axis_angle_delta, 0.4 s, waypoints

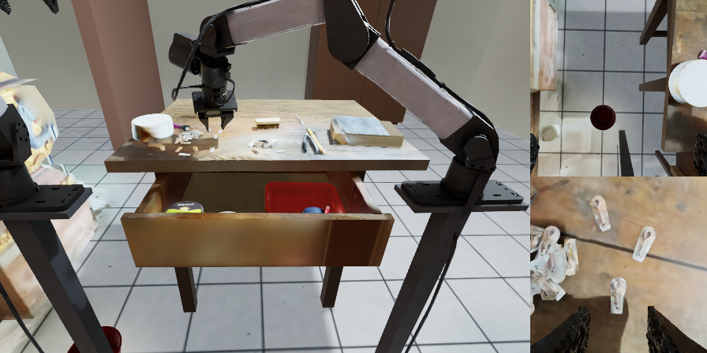R 291 88 36, 43 10 -90, 22 -97 -1, 38. L 270 442 299, 44 -1 -90, -1 -100 1, 94. Camera -411 -3 286, 86 -6 -50, -5 -100 2

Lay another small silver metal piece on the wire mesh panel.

right position: 0.5 0.3 -1.9; rotation: 0.03 -0.87 -0.50 0.4; gripper: 3.8
left position: 0.0 0.0 0.0
